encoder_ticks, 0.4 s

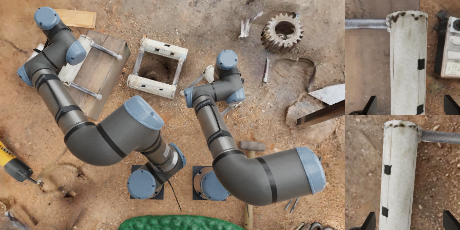R joints -76 -93 -124 -50 84 149, 474 -197 131, 7 -8 -99, -69 71 -11, 88. L joints -49 -107 -88 -66 95 -117, 556 489 257, 6 17 -98, 37 91 18, 87. Camera 64 6 1257, 22 2 -98, 1 -100 -2
1184,989,642,1475,3009,3748,88,1491,834,1041,1302,3132,719,87

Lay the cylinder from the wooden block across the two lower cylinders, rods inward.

1154,953,638,1518,3006,3780,88,1491,834,1041,1302,3132,719,87
